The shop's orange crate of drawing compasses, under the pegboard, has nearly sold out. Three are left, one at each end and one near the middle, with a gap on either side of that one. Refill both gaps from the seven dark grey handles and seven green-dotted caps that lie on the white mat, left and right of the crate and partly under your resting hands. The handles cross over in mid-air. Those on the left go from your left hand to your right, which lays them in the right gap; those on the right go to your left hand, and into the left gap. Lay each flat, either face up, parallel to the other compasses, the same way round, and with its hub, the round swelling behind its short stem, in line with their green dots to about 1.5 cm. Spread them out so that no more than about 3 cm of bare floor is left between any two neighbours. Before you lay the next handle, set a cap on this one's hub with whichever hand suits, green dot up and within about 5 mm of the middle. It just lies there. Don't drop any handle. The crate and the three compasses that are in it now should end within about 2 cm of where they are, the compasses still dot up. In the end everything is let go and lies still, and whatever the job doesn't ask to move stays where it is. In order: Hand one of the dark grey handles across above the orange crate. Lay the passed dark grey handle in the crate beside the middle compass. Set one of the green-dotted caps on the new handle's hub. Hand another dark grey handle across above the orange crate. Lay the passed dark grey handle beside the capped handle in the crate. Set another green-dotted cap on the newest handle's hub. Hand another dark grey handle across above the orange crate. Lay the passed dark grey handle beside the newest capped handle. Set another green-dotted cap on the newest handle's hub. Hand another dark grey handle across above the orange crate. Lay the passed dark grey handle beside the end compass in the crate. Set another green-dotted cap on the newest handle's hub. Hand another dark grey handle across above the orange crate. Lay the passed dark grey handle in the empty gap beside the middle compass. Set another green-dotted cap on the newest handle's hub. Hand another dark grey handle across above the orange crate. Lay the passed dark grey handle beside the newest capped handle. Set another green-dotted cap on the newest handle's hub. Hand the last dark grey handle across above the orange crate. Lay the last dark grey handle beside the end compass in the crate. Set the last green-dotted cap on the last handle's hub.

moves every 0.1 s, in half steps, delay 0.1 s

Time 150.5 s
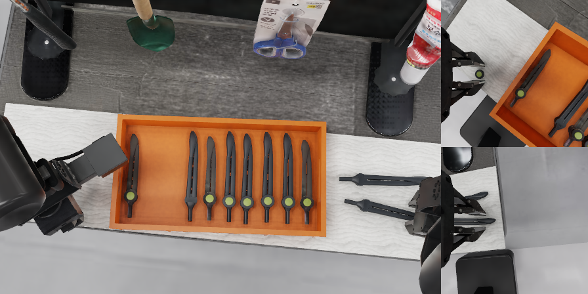C578 R576735273500600500478500402026e588647196 L439736276500600501555501416029e396627238

R496506500500500500480 L500508496498500500482
R496504498500500500480 L500504496498500500482
R496502500500500500488 L498504498500500500487
R498502500500500500494 L496506496500500500493
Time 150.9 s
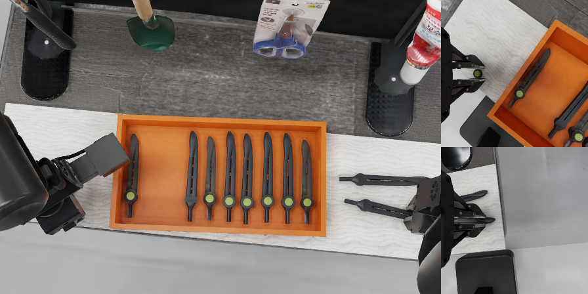C578 R576736273500600500478500402013e587647196 L440736276500600500555500416020e397627239

R498502498500500500494 L496506496500500500493
R498502498500500500494 L496506496500500500493
R498494498 L496490494
R498484498 L496476494
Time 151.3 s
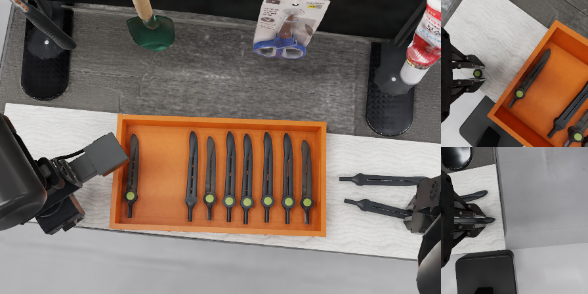C578 R575736273500600500478500402013e588647196 L439735275500600500555500416020e396627239

R502466500506500500490e523484490 L502454498500506500490
R506452502512500499490e533482480 L504440504500510500490
R506454500514486497490 L520440505500514500490
R504460500514474499490 L536446506502518500490
